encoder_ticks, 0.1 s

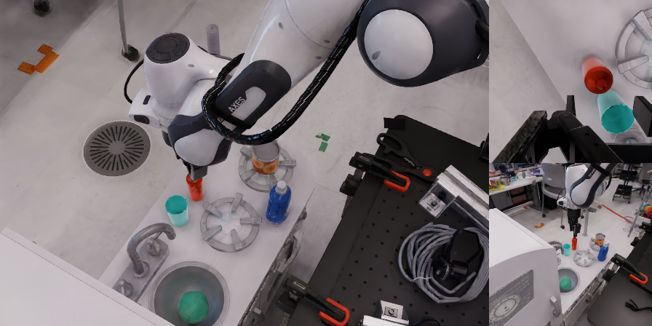R joints -13 67 12 -83 -23 148 -51, 674 -14 133, 0 0 -100, -89 46 0, 60. Camera 270 412 1059, 28 -45 -85, -85 -53 0
1900,2809,2190,1102,1787,3729,1467,60

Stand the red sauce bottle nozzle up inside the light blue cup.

1890,2802,2189,1079,1784,3747,1463,60
